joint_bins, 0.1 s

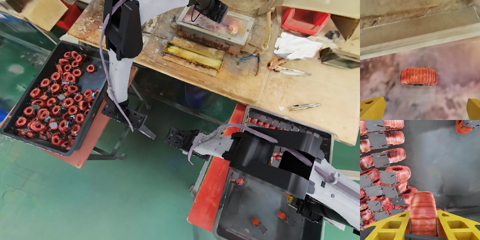R joints -95 113 101 -76 0 1, -31 -551 122, 0 -3 -100, -99 10 0, 19. L joints -23 123 111 -35 -6 -8, 541 -41 175, 68 -17 -71, -22 -97 2, 75. Camera -77 -168 654, 23 12 -96, 41 -91 -1

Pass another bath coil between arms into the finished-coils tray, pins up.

122 135 125 133 128 128 0 128 128 128 128 128 128 206
